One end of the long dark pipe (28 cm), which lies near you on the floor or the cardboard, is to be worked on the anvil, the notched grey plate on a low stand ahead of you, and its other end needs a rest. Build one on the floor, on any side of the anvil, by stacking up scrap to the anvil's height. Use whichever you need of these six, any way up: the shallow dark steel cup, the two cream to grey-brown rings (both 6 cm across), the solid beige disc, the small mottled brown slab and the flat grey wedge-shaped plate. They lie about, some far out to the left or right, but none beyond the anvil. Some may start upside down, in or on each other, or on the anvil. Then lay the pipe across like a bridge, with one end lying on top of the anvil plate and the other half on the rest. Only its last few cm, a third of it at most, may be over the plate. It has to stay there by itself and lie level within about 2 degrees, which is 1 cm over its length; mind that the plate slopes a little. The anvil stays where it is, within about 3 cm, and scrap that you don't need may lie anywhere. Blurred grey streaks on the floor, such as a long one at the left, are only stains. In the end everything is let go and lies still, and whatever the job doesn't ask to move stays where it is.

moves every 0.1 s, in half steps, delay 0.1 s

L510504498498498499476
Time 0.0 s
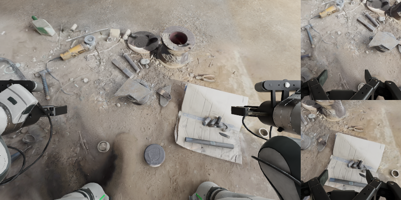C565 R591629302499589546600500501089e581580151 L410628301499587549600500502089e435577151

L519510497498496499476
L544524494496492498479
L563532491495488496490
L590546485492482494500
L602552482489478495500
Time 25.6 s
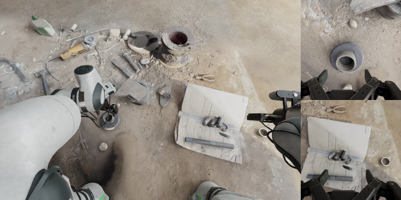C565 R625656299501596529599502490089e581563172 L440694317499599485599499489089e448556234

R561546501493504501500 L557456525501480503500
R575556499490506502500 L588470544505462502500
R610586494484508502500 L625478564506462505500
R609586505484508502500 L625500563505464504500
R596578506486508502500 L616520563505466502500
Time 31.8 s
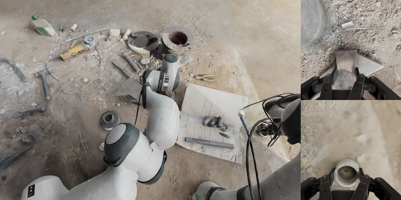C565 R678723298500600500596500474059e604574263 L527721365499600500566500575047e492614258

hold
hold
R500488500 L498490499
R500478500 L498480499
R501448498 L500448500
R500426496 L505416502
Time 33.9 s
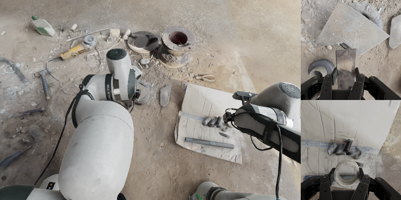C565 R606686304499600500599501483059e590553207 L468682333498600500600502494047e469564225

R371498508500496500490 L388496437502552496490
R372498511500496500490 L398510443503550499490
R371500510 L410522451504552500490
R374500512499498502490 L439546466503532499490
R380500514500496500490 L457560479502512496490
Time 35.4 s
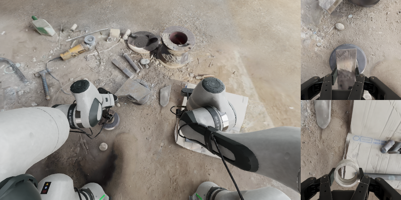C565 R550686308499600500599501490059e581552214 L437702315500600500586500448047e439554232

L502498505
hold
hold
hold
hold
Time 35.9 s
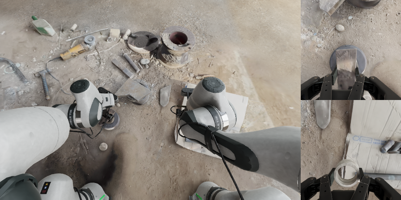C565 R550686308499600500599501490059e581552214 L437702316501600501586500448047e439554232

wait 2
L503506499
L504510500
L503510499
L498508499
L500506500
L497508501
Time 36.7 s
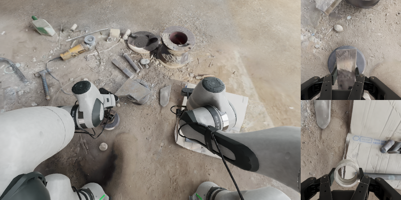C565 R550685308499600500599501490059e582552214 L438704316501600501586499448047e442555233

L497508501
L498510499
L497510497
L500500500
L500500500500500500490
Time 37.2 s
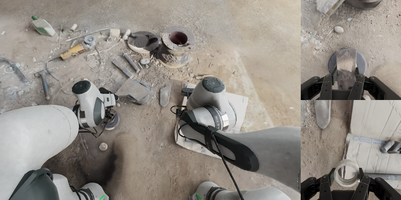C565 R550685308499600500599501490059e582552214 L438704317502600502586499448047e443555234

hold
hold
hold
hold
hold
L499500497500500500525
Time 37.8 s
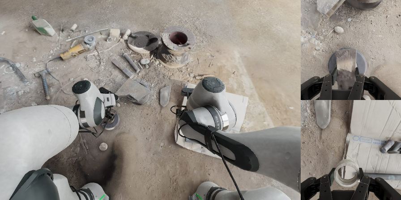C565 R550685308499600500599501490059e582552214 L438704317502600502586499448047e443555234

L499500497500500500525
L499500497500500500525
L499502497500500500518
L501490498500500500508
L500478500
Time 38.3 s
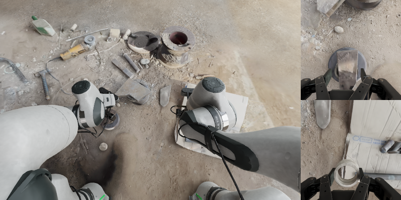C565 R550685308499600500599501490059e582552214 L438704317502600502586499448072e442555234

L496468498
L494468495
L497470497e536498468
L498442499e593504439
R488500501 L455424493501492503517
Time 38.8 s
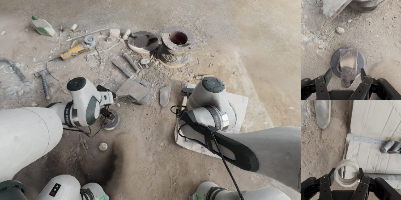C565 R550685308499600500599501490059e581552215 L438697317502600502586499449071e438553229

R477500503 L415420484499482502517
R445502506 L373454476498476499515
R422504507 L366476477499474497500
R389504512 L365486474498474499500
R373502513498502499490 L366484475498476499500e464492517
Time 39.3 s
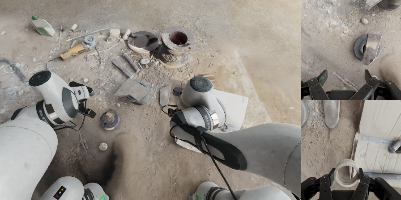C565 R538685309499600501599501490059e578552219 L411684312501600502594500466089e450554219

R362502515 L367480478498476499500e454490519
R363502513498504499490 L367482480500476500500
R365502514 L367482480500476500500
R365502514 L373482480500474500500
R362504515498502499490 L391486484498478499500
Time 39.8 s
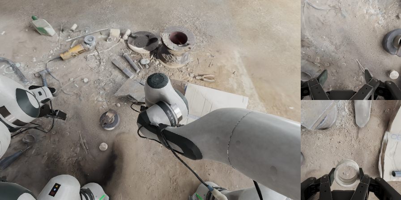C565 R503685312499600500599501488059e565555231 L377679306500600502599500490089e440552223

R364504516 L409488488497484501500
R366502517500504500490 L445490495497490501500
R362502515 L465492495498494499500
R363502513 L487496499
R362504515498502499490 L496498500
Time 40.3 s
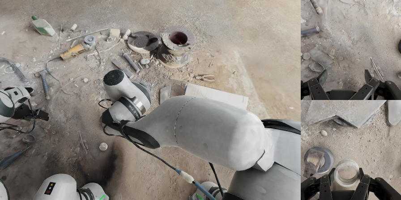C565 R468685315499600501599501486059e549564244 L359677303500600501600500501089e429552226

R370508516
R379514516498502499490
R419540510
R451560507
R485556504
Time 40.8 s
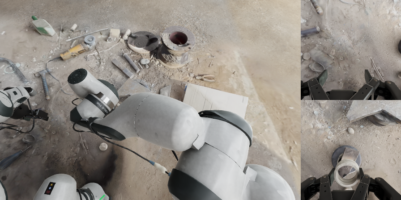C565 R440691317500600500599500485059e533579253 L359677303500600501600500501089e429552226

R491538505
R498512499
R498504499
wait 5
R499508497
R499510497
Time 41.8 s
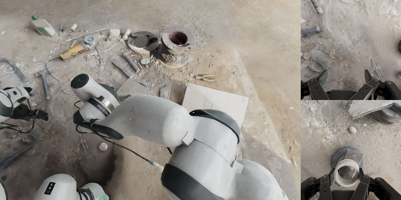C565 R438697318500600500599500485059e530583255 L359677303500600501600500501089e429552226

R497512497
R497512497
R499510497
R500508500
R500506500
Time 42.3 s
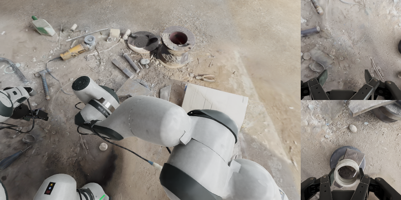C565 R438700317500600500599500485059e529584255 L359677303500600501600499501089e429552226

R500506500
R500508500
R500508500
R500508500
R500510500
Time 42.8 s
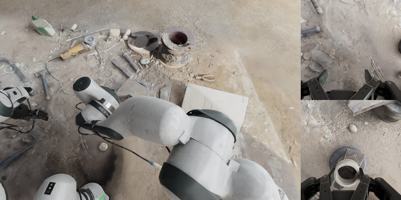C565 R438701317499600500599501485059e529585256 L359677303501600501600499501089e429552226

R500512500
R500514500
R500518500
R500500500
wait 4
R500500500500500500529
R500500500500500500529
R500500500500500500529
R500502500500500500521
R500490500500500500511
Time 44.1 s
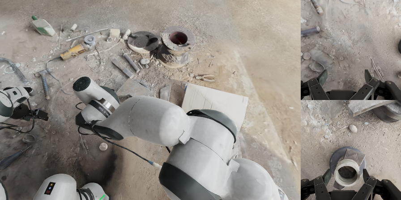C565 R438701318499600500599501485082e529584255 L359677303501600501600499501089e429552226

R500480500
R503450499
R506428496
R538416489498510499500
R572420482498520499500
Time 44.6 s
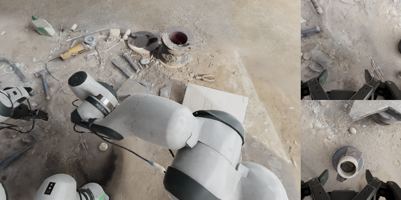C565 R439690318500600500599500483088e533580253 L359677303501600501600499501089e429552226

R612456476498530499500
R625486470498536499500
R630510468498536499500
R628506469500536500500
R630498468500536500500
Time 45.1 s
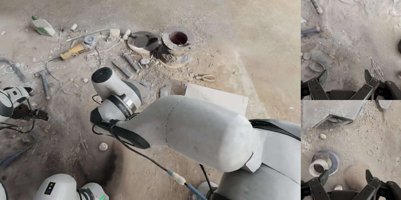C565 R468682312501600498589498455088e549564242 L359677303501600501600499501089e429552226

R630498468498536499500
R628502468497536501500
R627502471498536499500
R628500469500536500500
R628500469500536500500
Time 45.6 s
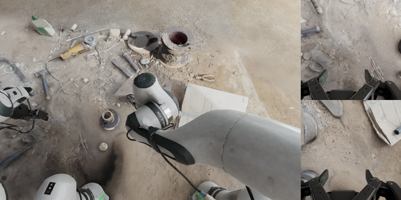C565 R502682304502600495569496428088e566554228 L359677303501600501600499501089e429552226

R629500470500536500500
R629500470498536499500
R627500471499536497500
R629500470499536497500
R630500468499536497500
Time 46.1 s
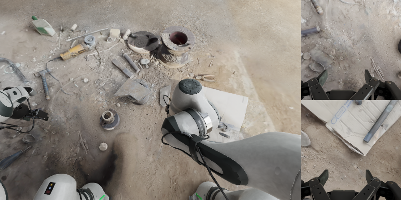C565 R535682297500600493540493409088e581552212 L359677303501600501600499501089e429552226

R632500469499536497500
R631500471499534497500
R629502472499534497500
R627500471499534497500
R622500471499534497500
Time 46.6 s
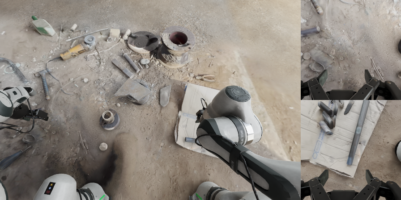C565 R569682289499600491508491401088e588554195 L359677303501600501600499501089e429552226

R600500477499528497500
R583502480499522497500
R551502488499514497500
R535500491498508499500
R513500495
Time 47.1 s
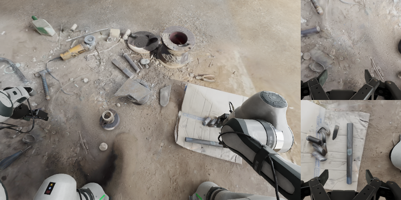C565 R590682285498600490487490401088e586556187 L359677303501600501600499501089e429552226

R508500497
hold
hold
hold
R501512498501500498472
R499520497501500498472
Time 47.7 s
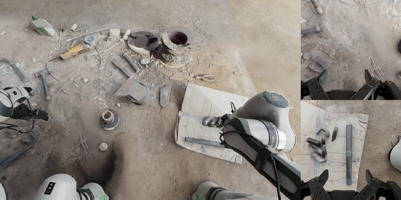C565 R591682284498599490486490402086e586556188 L359677303501600501600499501089e429552226

R499546497501502498475
R498564495500502500486
R499594493
R497608492503500499500
R496604494
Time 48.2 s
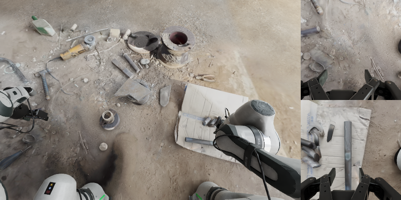C565 R591697282499599490485490402060e585553200 L359677303501600501600499501089e429552226

R495594496
R498568499
R498556499
R498536499
R498526499
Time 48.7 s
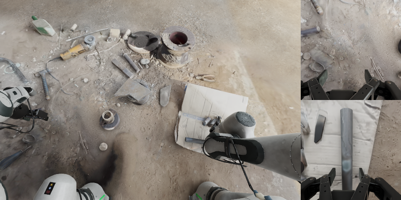C565 R590717280500600490485490402060e583553227 L359677303501600501600499501089e429552226

R499512502502500501460
R499502502500500500460
R499498502500500500460
R500498500500500500460
R500500500500500500465
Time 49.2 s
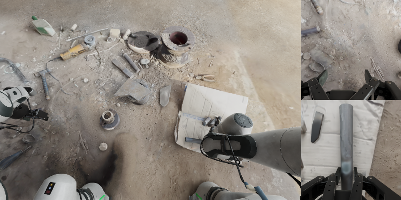C565 R590719280500600491485491402032e582554232 L359677303501600501600499501089e429552226

R500500500500500500471
R500500500500500500471
R500500500500500500471
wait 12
R500488500
R500476500
R500444500
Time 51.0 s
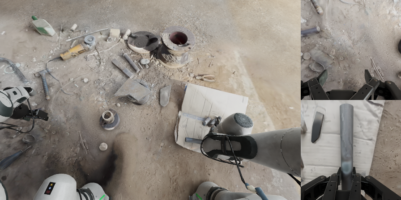C565 R590719280500600490486490402028e583554228 L359677303501600501600499501089e429552226

R502422501
R495390502
R489374504
R464372512500498500490
R445380521500496500490
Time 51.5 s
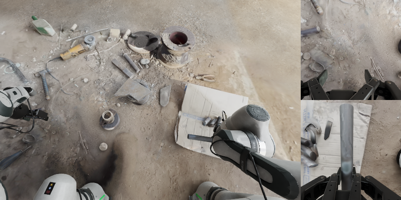C565 R588695281499600491486491401028e586553197 L359677303501600501600499501089e429552226

R406412534498480499490
R386434543498468499490
R373468548498468499490
R375486549498470499490
R372496550498470499490
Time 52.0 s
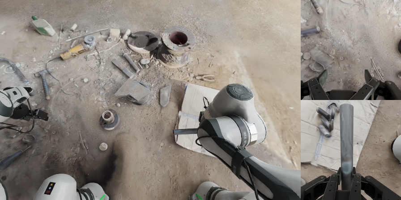C565 R563677290502600491508491401028e587555193 L359677303501600501600499501089e429552226

R369496553499472502490
R370494551499474502490
R370496551500472500490
R368498550500472500490
R370498551500472500490
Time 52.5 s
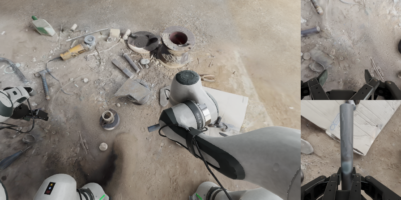C565 R529677302505600492534491406028e576552216 L359677303501600501600499501089e429552226

R370496551500472500490
R371494549498472499490
R371494549498472499490
R372496552498472499490
R370496551500472500490
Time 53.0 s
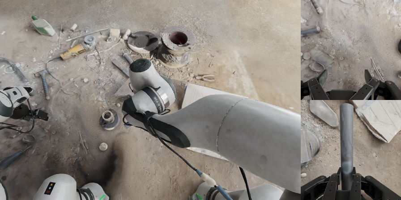C565 R496677315507600493557491419028e561558237 L359677303501600501600499501089e429552226

R369496549498472499490
R369494549498472499490
R370494551498472499490
R378502548500472500490
R386508543501472498490
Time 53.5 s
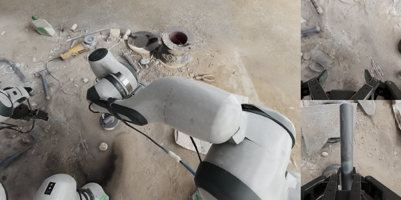C565 R463678327508600495577491437029e544573254 L359677303501600501600499501089e429552226

R424534527498484499490
R453552516498494499490
R488548508
R491528505
R496504498
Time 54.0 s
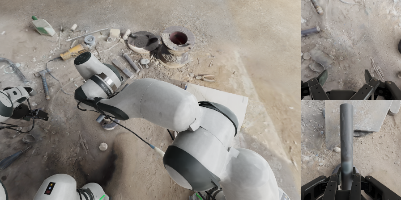C565 R450689333510599496583489445029e532588262 L359677303501600501600499501089e429552226

R496498498
R498496499
R496496498
R496496498
R496496498
R496496498
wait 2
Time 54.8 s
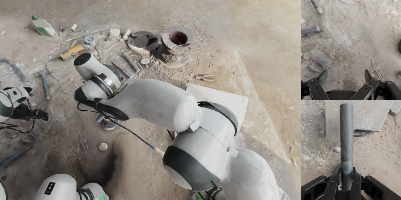C565 R449689333510599496583490445029e532588262 L359677303501600501600499501089e429552226

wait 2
R500504500
R500508500
R500514500
R499514502
R499514502
R499512502
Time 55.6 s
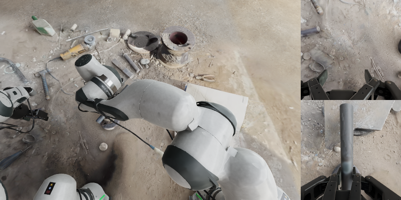C565 R449691332510599496583490445029e532589263 L359677303501600501600499501089e429552226

R499510502
R499510502
R501508503
R501508503
R501508503
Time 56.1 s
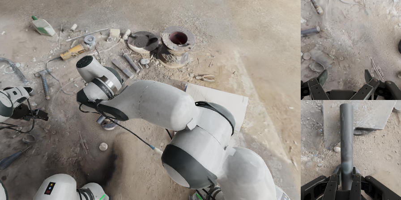C565 R449693332509599495583490445029e532589263 L359677303501600501600499501089e429552226

R499508502
R500510500
R501510503
R501508503
R501508503
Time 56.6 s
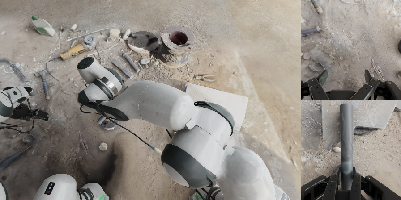C565 R449695332509599495583490445029e532590263 L359677303501600501600499501089e429552226

R499508502
R499512502
R501512503
R501514503
R501518503
R501520503
R500500500
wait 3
R502500501500500500528
R502500501500500500528
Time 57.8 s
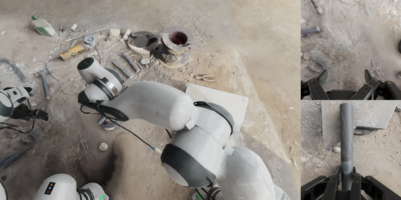C565 R449695332509599496583490445029e531590263 L359677303501600501600499501089e429552226

R500500500500500500528
R501504498500500500520
R501496498498500499511
R499484502
R500456500
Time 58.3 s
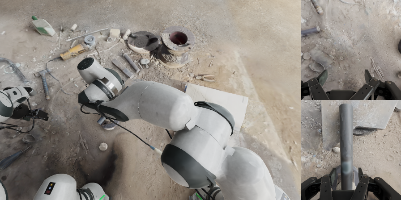C565 R449695332509599496583490445057e532589263 L359677303501600501600499501089e429552226

R499440497
R500412491501500503532
R499398487501500503532
R502392477504500506529
R500396470504500511519
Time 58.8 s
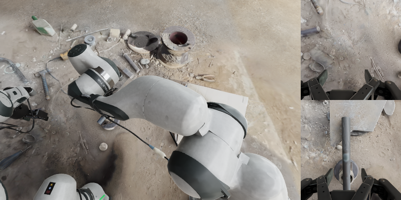C565 R449674331507600497583492445075e535582259 L359677303501600501600499501089e429552226

R500418470504500511509
R504436476503500508500
R502464486502500505500
R500478489
R500492496
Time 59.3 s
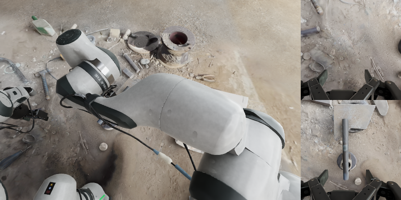C565 R449656325501600500583500445089e542572251 L359677303501600501600499501089e429552226

hold
hold
hold
hold
hold
hold
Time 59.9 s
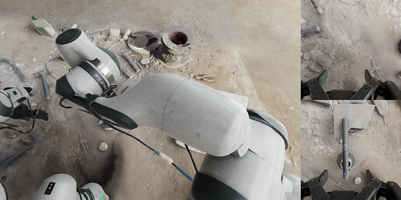C565 R449655325500600500583500445089e542571251 L359677303501600501600499501089e429552226

hold
hold
hold
hold
hold
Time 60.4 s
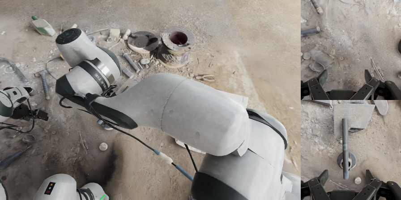C565 R449655325500600500583500445089e542571251 L359677303501600501600499501089e429552226

hold
hold
hold
hold
hold
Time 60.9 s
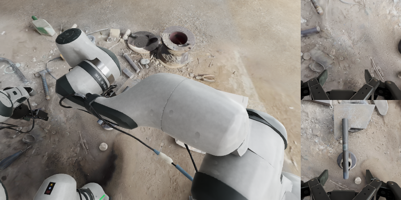C565 R449655325500600500583500445089e542571251 L359677303501600501600499501089e429552226

done
